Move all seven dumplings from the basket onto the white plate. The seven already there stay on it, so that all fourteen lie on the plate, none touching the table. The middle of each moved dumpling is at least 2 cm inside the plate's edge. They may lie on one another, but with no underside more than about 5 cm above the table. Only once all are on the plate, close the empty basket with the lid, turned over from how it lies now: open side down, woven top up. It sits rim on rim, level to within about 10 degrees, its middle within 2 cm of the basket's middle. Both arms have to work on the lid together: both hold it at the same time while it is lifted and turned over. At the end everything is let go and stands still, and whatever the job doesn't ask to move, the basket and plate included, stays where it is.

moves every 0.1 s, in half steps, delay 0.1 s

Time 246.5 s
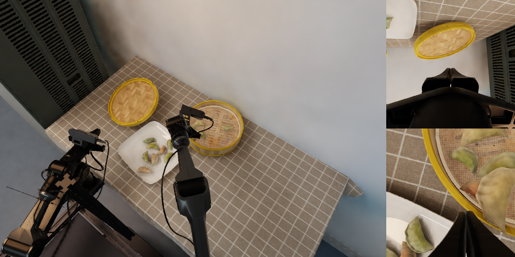C559 R490743395512592538593504463013 L400727389526535590405493530000

R532490500503526498534
R533490499502530496514
R531492499502526496500
R528496498501522497500
R525502498501518497500
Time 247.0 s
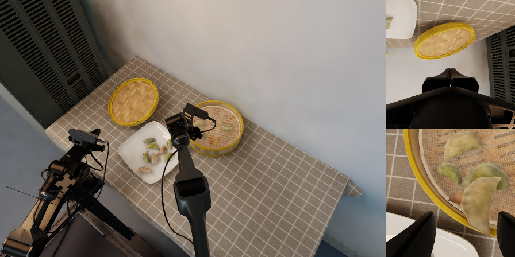C559 R495740395520590540586504449046 L400727389526535590405493530000

R525504498499518498500
R525504498499518498500
R527504497498518497500
R524506496498514497500
R519506497498510497500
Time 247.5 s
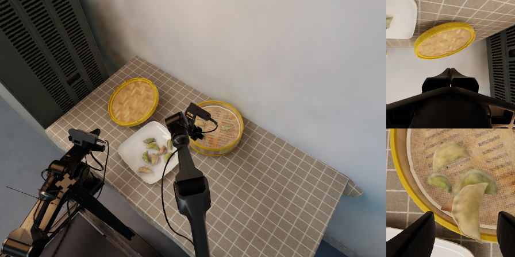C559 R498740396525589539580504440046 L400727389526535590405493530000

R514508495497506499500
R512508497
R509506496
R509508496
R507506496
